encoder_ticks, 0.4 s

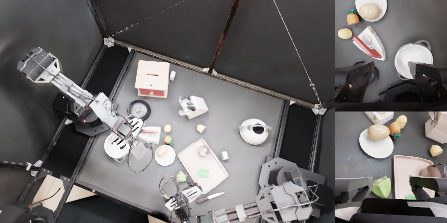R joints 38 32 -7 -46 81 82, -149 -30 99, 65 31 -69, 71 -59 40, 56. L joints -16 -18 28 0 76 11, -65 216 186, -1 -8 -100, -88 48 -3, 56. Camera -175 27 1064, 29 10 -95, 34 -94 1
2480,2408,1967,1522,2973,2986,56,1871,1843,2369,2054,2909,2177,56

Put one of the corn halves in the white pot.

2480,2408,1967,1522,2973,2986,56,2036,2062,2084,2070,2996,2240,56
